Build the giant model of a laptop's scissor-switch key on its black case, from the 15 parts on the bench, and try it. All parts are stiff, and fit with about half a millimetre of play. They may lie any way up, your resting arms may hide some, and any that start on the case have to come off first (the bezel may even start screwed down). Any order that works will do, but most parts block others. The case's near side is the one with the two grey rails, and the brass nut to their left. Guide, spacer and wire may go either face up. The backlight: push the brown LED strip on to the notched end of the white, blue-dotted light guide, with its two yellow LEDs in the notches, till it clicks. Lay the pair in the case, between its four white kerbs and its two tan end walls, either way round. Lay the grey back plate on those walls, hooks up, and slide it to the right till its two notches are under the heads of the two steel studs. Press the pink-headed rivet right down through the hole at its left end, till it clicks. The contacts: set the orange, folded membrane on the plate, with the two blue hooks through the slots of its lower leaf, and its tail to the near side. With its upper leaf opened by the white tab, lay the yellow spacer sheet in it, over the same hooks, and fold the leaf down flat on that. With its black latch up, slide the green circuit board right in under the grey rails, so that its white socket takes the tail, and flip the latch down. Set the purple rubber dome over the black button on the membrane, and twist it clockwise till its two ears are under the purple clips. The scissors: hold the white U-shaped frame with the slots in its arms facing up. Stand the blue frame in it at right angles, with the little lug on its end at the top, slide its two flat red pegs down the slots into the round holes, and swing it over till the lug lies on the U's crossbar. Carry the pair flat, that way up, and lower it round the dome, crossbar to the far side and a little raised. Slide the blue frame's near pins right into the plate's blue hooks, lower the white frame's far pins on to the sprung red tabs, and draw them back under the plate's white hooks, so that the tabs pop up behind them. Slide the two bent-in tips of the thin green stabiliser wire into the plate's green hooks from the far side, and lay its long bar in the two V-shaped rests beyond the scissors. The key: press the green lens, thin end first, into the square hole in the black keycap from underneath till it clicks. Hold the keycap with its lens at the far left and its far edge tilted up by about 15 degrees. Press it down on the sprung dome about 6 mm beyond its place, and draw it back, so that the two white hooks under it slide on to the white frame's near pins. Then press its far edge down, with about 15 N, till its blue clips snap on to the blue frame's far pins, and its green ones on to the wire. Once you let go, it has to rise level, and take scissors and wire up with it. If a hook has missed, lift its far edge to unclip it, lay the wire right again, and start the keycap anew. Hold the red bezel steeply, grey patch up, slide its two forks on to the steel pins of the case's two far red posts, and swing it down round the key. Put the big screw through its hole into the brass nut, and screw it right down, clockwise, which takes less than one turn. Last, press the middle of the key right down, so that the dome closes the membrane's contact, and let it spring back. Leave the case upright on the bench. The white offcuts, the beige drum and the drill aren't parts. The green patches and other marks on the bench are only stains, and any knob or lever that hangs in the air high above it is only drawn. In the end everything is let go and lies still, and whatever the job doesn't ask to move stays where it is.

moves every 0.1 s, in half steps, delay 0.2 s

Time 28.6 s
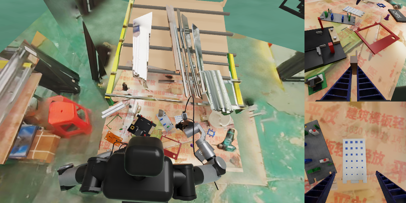C565 R569830355492587549599501515089e595751264 L483826304575551541555485418012e379754251

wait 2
R496526508
R493552516
R495558516500500498500
R497552516
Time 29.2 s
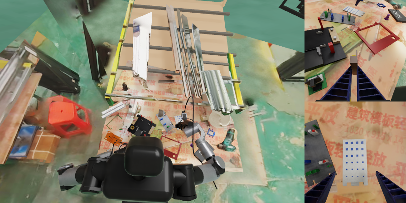C565 R568833356492587549599501515089e594752265 L483826304575551541555485418012e379754251

R498530510
R500522506
R500522510
R500518506
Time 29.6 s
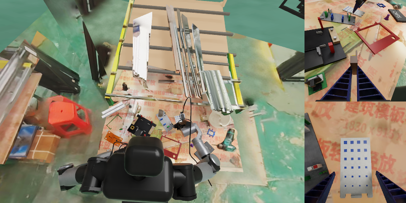C565 R567842359492587549599500515089e589756268 L483826304575551541555485418012e379754251

R502508504
R500502502502500500470
R498502500500500500470
R500502498500500500482
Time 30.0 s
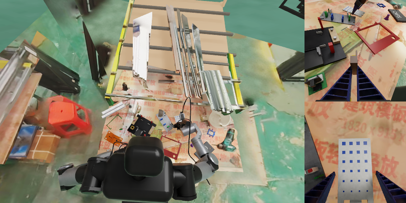C565 R568845360493587549599500515083e587757269 L483826304575551541555485418012e379754251

R500502498500500500488
R500502498500500500488
R500502498500500500488
R500488498
R500474498
R500464502
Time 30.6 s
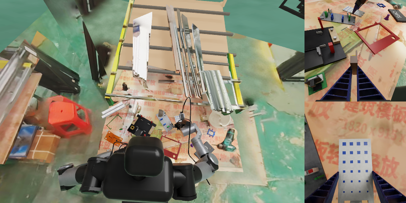C565 R567844360492587549599500515071e588757269 L483826304575551541555485418012e379754251

R500462504
R500478502
R500492502
hold
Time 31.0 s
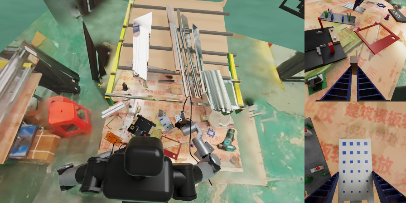C565 R567838360492587549599500515071e590755268 L483826304575551541555485418012e379754251

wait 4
R457470510503502512490
R415440518507506524490
R389430525508506532490
R387438522508506532490
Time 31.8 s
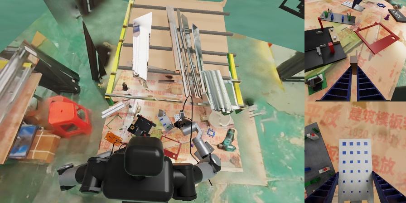C565 R562834361488585551599506513071e589756268 L483826304575551541555485418012e379754251

R387442522508508532490
R385442522506508534490
R387444522506506534490
R385446522506508536490
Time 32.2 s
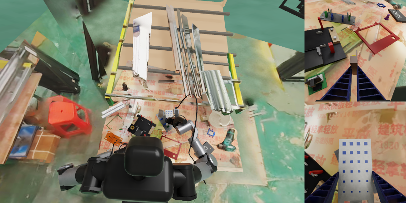C565 R539822365472578556595529508071e585759269 L483826304575551541555485418012e379755250

R383448518506508540490 L498480548494476492490
R383448518506508540490 L497458596489452485490
R383452516504510542490 L498444616491446480490
R381454516502510544490 L498444614491448476490
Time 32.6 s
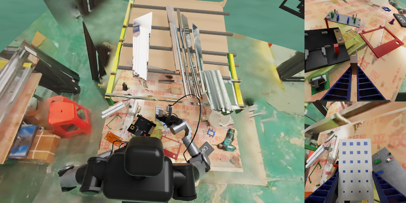C565 R512810369454563562582557503071e574766270 L483822314570550552568478430012e383758247

R381470514500510548490 L494450614491448472490
R379480512499510552490 L496448614493448470490
R430496503499506530490 L493452612495450470490
R482504499500502508490 L493450612498450468490
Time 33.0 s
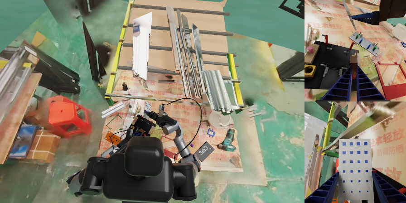C565 R486801373439543567557582499071e563772270 L482811338555541573583459462012e398768242

Re516494507 L495472566499472482490e576528496
Re514494507 L497490520500492496490
L496502502
hold
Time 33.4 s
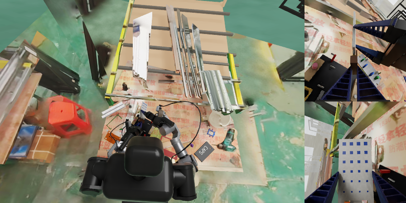C565 R484802373438541567554584498071e560773269 L482805352543535583582447480012e413774240

hold
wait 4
L502498504504500500490
L502498508
L500502506502500500490
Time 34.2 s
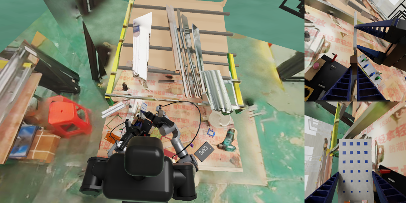C565 R484802373438541567554584498071e560773269 L482805352543535584582447480012e413775240

L500498508
L502498510
L501498512
L502500510e489500517
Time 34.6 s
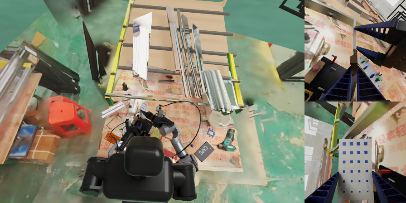C565 R484802373438541567554584499071e560773269 L482804354543533584583448479012e414775241

L502500510e489500517
L502500510
L500500510
R498500496 L500502510
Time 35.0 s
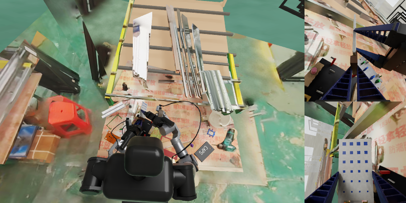C565 R484802373439541568554584499071e560773269 L482804355543533584582447479012e413775243

R498500498 L500502506
hold
hold
hold
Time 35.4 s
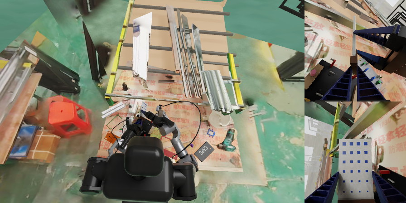C565 R484802373438541567554584498071e560773269 L482804357543533584582447479012e413775244

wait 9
L498502502500500500515
L498502502500500500515
L500502502500500500512
hold
L498496494
L495492488
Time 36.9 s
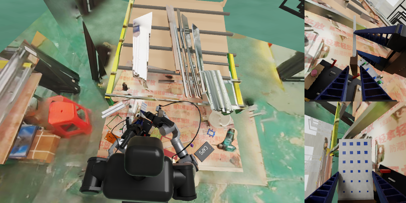C565 R484802372438541567554584499071e560773269 L482805357543533584583448479025e413775244

L493492484
L495494486
L495496486e484494495
L497496488e484494497
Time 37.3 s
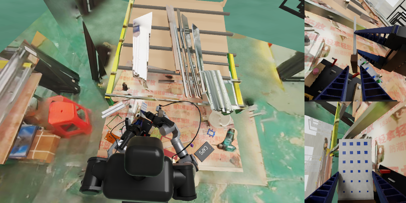C565 R484802373438541567554584499071e560773269 L481803355543533584582447479026e411775243

L498496490
L498496490
L498496490
L498496490
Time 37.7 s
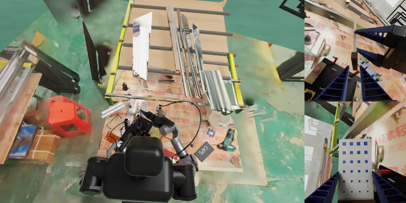C565 R484802373438541567554584499071e560773269 L480803353543533584583448479026e409774242

L496496490
L496498490
L498496490
L498496492
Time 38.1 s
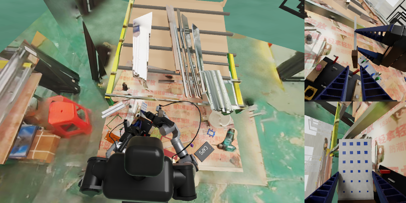C565 R484802373438541567554584499071e560773269 L479802351542533584583448479026e408773240

L498496490
L496496490
L498494490
L498496494
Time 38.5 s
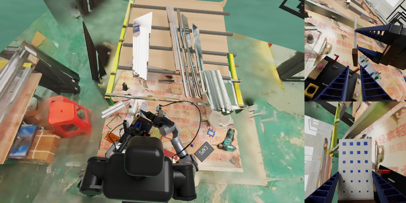C565 R484802373438541567554584499071e560773269 L478802350542533584583448479026e408772238

L500498496
hold
hold
hold
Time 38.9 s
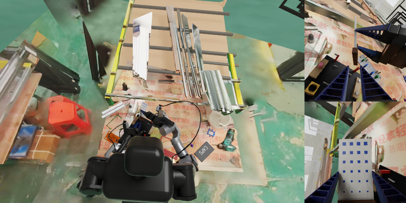C565 R484802373438541567554584499071e560773269 L478801349542533584583448479026e406771237

L476506463509516518540
L450516425516530539540
L436524411518536545540
L442518411520538543540
L438522413522536543533
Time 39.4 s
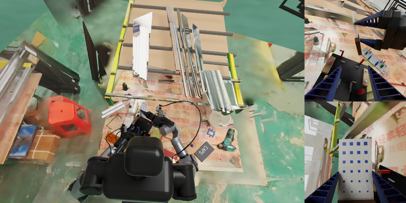C565 R484802373438541567554584499071e560773269 L471803339548535580586466463065e395764233

L438522413522536539517
L461516448511520523505
L485508485500504506500
hold
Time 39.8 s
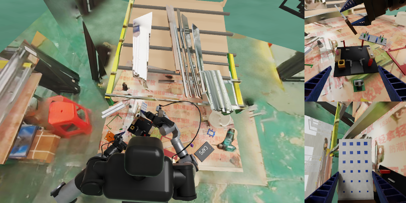C565 R484802373438541567554584499071e560773269 L460807322558538572579497439102e382748226

hold
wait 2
R499502488505486478490
R497504476508474454490
R495502474513466449490
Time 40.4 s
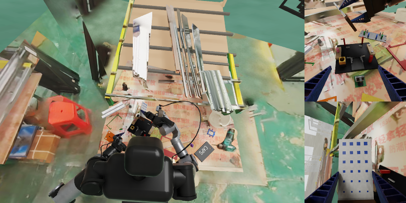C565 R484803372438543566557582500071e561772270 L459807321558539572578498438103e381746226

R491506472512464451490
R497518472510462450490
R493520472510458452490
R497528472508458454490
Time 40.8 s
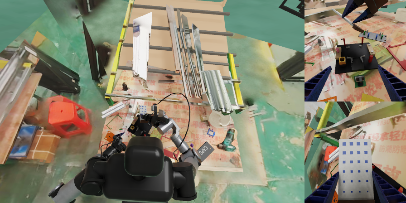C565 R484805367443560556580556521071e564767279 L459807321558539572578498438103e381746226

R497534472506456456490
R499540472506454458490
R499544472504452460490
R499550472502452462490
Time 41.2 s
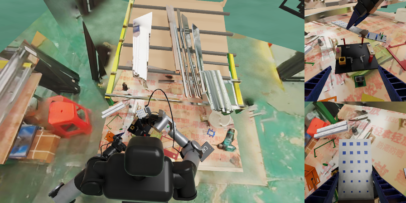C565 R483811361449575543582527551071e565761289 L459807321558539572578498438103e381746226

R501554474502450462490
R501564474500454468490
R501572478499458474490
R503572486499476484490
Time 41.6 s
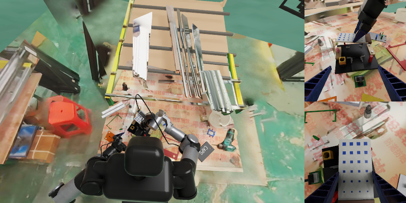C565 R483824354460588526559503581071e560756297 L459807321558539572578498438103e381746226

R502568494498494494490
R504540498
R504514496
hold
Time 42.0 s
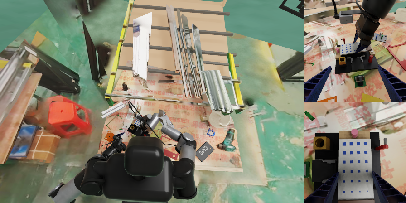C565 R483835353463591521550500586071e555756299 L459807321558539572578498438103e381746226

hold
R498508500
R498514500
R498516500500500502490
R496512502
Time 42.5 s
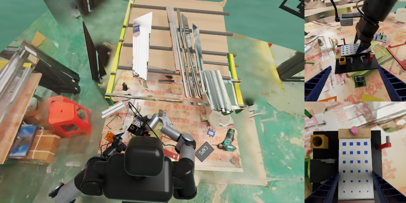C565 R483837353463591521550500586071e555757298 L459807321558539572578498438103e381746226

R496512500504500506490
R498512500507500510490
R500514498507500512490
R500510498504500508490
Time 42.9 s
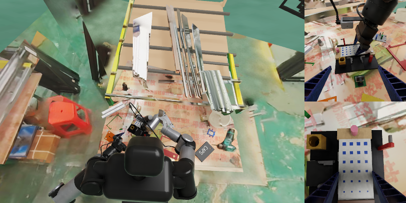C565 R482839353460589523550500586071e555758297 L459807321558539572578498438103e381746226

R500506498
hold
hold
hold
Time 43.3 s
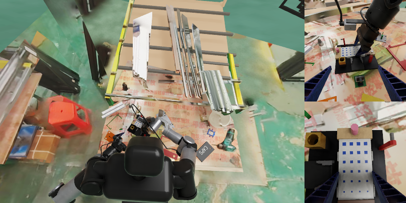C565 R482841353456586526550500586071e557760294 L459807321558539572578498438103e381746226

hold
R502502498500500500514
R502500498500500500508
R502500500
hold
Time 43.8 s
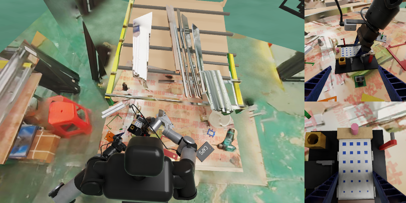C565 R482841353456586526551500586077e557760294 L459807321558539572578498438103e381746226

R506482494
R512460491
R519430489
R523412485
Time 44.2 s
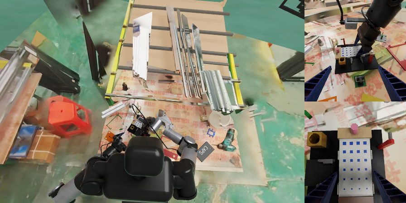C565 R483839353456586526551500586079e559759294 L459807321558539572578498438103e381746226

R512444491
R500482498
hold
hold
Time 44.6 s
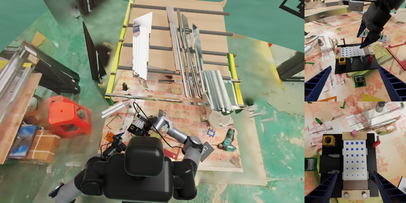C565 R486826351456586526550500586079e566757294 L459807321558539572578498438103e380746226

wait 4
R465522520509522510460 L499506518475490483487
R428542543517546523460 L500512534452480466487
R437554521511534521460 L506508542448478465479
R467554512506520510460 L506510540444478465485
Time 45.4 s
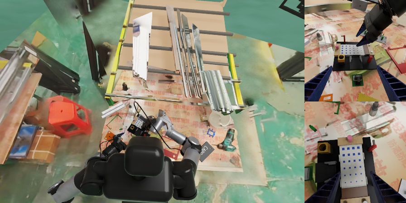C565 R479830356455580539564499576046e561760292 L458809325557544569582476447091e377745234

R492548508502510504466 L506508542446476465491
R496540500500502502484 L502512544445472469500
R504526500 L502514540445470471484
R500512498 L500514542445468473485
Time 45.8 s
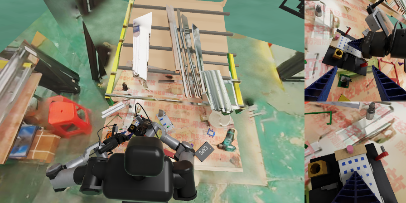C565 R474838357454576545571500571000e554766287 L459811332558555560578442478077e371743252

R502510498 L500514542445466473477
R504512498 L500514546445464475484
R506512496e506494508 L498514544445462479477
R508512494e507492510 L498514546447460481484e524518545
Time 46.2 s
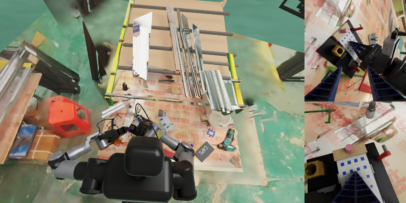C565 R474840358454576546571500571000e553767286 L460814340558566548563426525052e371741268

R508512494 L502514544447458481492e530528540
R508512494 L500512546445456483500
R508512494 L498510548447454487500
R508512494 L498510548448452489500
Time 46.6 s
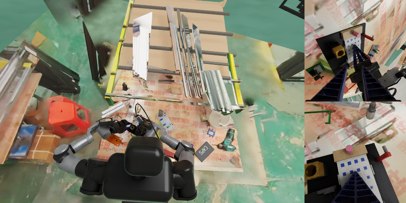C565 R473840358453575546571500571000e554766288 L460817348555575535537440571033e376744279

R508512494 L502512544448452489500
R508512494 L500514546448450491500
R508512494 L500512546448450495500
R508512494 L500512546450450498500
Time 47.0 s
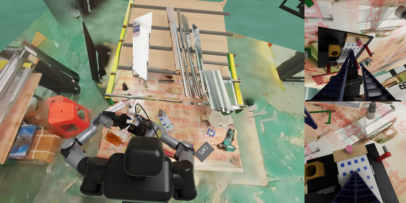C565 R473840358453575546571500571000e554766288 L460819356552583522502473596033e384747289

R508512494e506494508 L501508528472472499500
R508512494e506494508 L498504508494492500500
R510512494 L498504498
R510512494 L498504498
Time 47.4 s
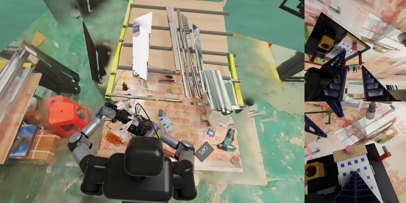C565 R473840358453575546571500571000e554765289 L460821363549586513475500597033e392747298

R510512494
R510512494
R510512494
R510512494
R510512494
R510512494
R510512494
R510512494
R510512494
R510512494 L504512502
R510512494 L508522502
R510512494 L510526502
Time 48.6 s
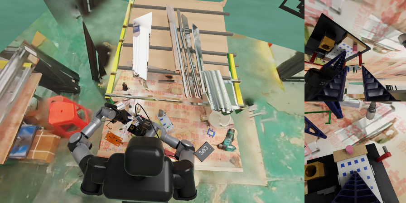C565 R473840358453575546571500571000e554765289 L460822363549586513475499597033e392748298

R510512494 L510526504
R510512494 L508520502
R510512494 L508520502
R510512494 L508522504
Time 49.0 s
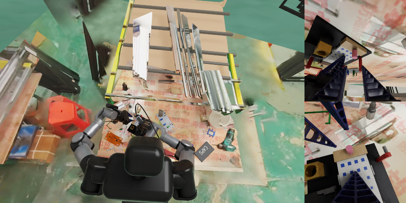C565 R473840358453575546571500571000e554765289 L462827363549586513475500597033e395750298

R510512494 L510522502498498502500
R510512494 L508520502
R510512494 L508514502
R510512494 L506514502
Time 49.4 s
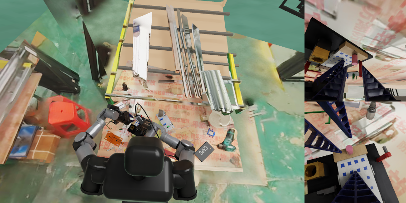C565 R473840358453575546571500571000e554765289 L463832364548587513474500597033e397752299

R510512494 L506512504
R510512494 L506512502
R510512494 L506510502
R510512494 L506508502
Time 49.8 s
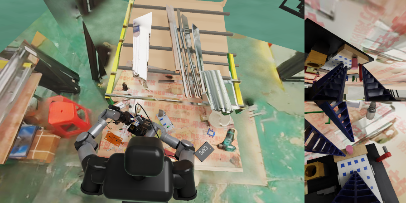C565 R473840358453575546571500571000e554765289 L464835364548587513474500597033e400753299

R510512494 L504504502
R510512494 L504500502500500500473
R510512494 L504498500502500500473
R510512494 L502498500500500498485
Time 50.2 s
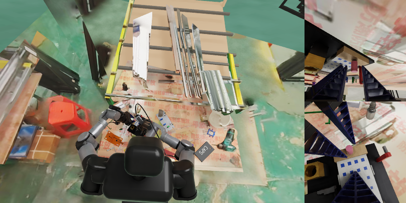C565 R473840358453575546571500571000e554765289 L465836364548587513474500597027e401754299

R510512494 L502498500500500498493
R510512494 L502498502500500500493
R510512494 L502498500500500500493
R510512494 L502496500
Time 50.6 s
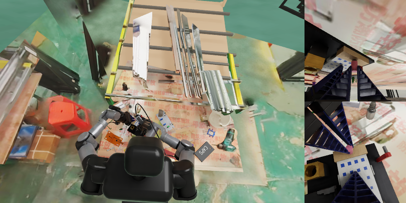C565 R473840358453575546571500571000e554765289 L465836364548587513474500597013e401754299

R510512494 L502492500
R510512494 L502490500
R510512494 L504488502
R510512494 L502488502
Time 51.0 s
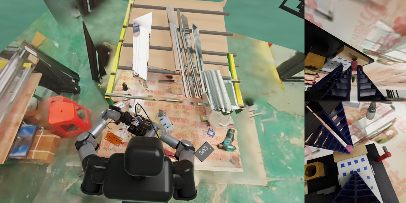C565 R473840358453575546571500571000e554765289 L465836364548587513474500597013e400753299

R510512494 L502488502
R510512494 L502488502
R510512494 L502488502
R510512494 L502482502
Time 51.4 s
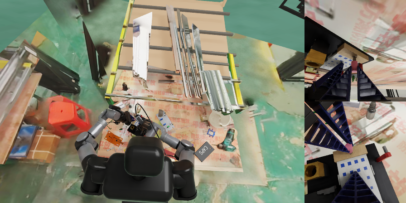C565 R473840358453575546571500571000e554765289 L465834364548587513474500597013e400753299

R510512494 L502478502
R510512494 L504484502
R510512494 L504492502
R510512494 L502496502
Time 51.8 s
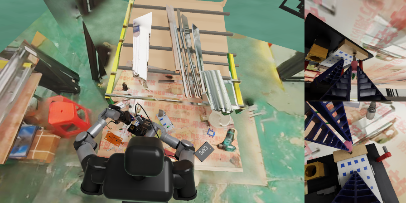C565 R473840358453575546571500571000e554765289 L465831364548587513474500597013e398752299

R510512494
R510512494
R510512494
R510512494
R510512494
R510512494
R510512494
R510512494
R510512494
R510512494
R512488491 L488472495498498500490
R515466489 L476442493496496498490
R530444491496502498514 L458424490482478491490
